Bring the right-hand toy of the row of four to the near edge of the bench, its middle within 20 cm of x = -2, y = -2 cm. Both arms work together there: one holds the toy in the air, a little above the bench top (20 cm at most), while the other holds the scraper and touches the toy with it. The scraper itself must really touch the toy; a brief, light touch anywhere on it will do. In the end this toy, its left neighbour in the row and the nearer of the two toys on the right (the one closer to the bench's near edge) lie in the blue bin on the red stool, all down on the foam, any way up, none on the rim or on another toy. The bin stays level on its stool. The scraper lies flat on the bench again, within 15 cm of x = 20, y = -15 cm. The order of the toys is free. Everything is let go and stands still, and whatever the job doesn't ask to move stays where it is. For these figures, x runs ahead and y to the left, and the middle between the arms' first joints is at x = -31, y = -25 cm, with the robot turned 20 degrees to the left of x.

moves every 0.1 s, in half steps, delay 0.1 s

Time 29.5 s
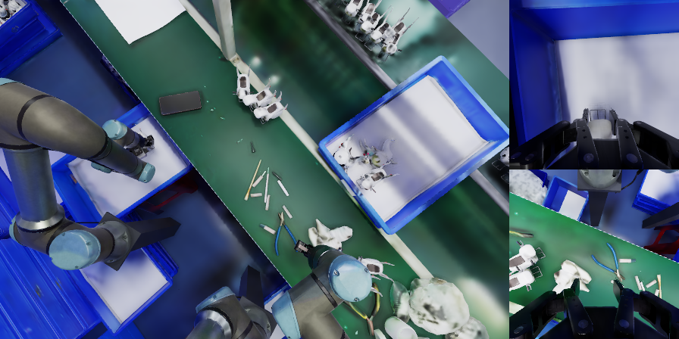C582 R545708218500600500413500549059 L373815323500600500415500448036

L497522497
L500514500
L500510500
L499508502501500498523
L499504502501500498523
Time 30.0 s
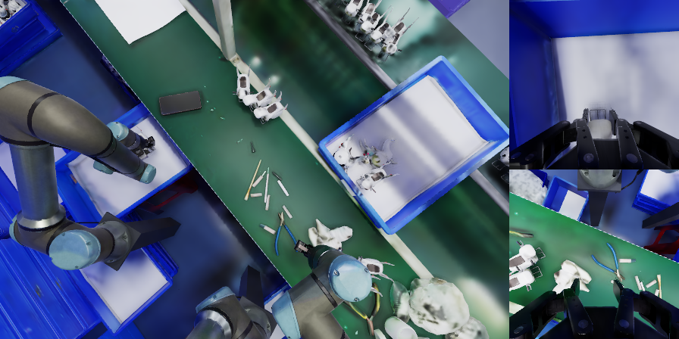C582 R545708218500600500413500549059 L373819323500600500415500447036

L499500502500500500523
L500500500500500500516
hold
hold
hold
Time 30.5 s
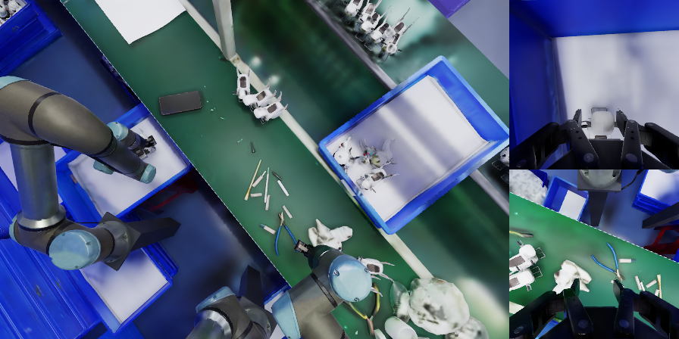C582 R545708218500600500413500549059 L373819323500600500415500447059

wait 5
L501476496
L502452494
L508410490
L511388489
L511370487
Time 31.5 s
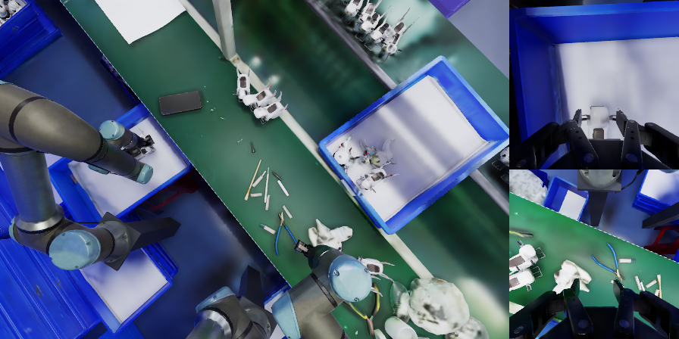C582 R545708218500600500413500549059 L373809322500600500415500447059

L511372489
L511370489
L511370489
L511370489
L511372487
